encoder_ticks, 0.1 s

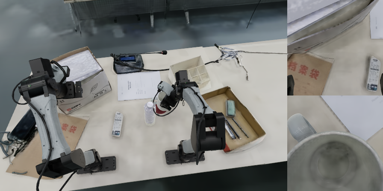R joints -1 82 54 -44 -22 -49, 297 -171 101, 28 38 -88, 79 -62 -1, 90. L joints 14 77 99 -85 6 12, 272 281 314, 47 1 -88, 1 -100 0, 98. Camera -136 -23 942, 49 -3 -87, -10 -100 -2
2037,2983,2657,1549,1795,1489,90,2206,2927,3176,1081,2116,2188,98

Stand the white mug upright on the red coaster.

2047,2996,2647,1572,1753,1438,49,2206,2927,3176,1081,2116,2188,98
